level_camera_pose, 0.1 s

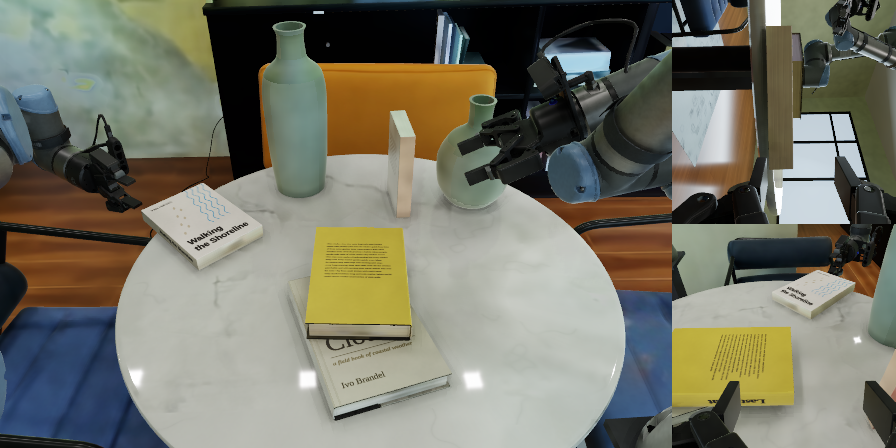R 182 431 721, -89 46 5, 6 0 100, 83. L -418 589 901, 81 0 -58, 0 -100 0, 48. Camera 616, -2 60 80, 100 3 0
R546608430411546505506500600083 L396647475581500442500400500048

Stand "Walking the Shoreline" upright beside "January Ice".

L396649475581500442500400500049
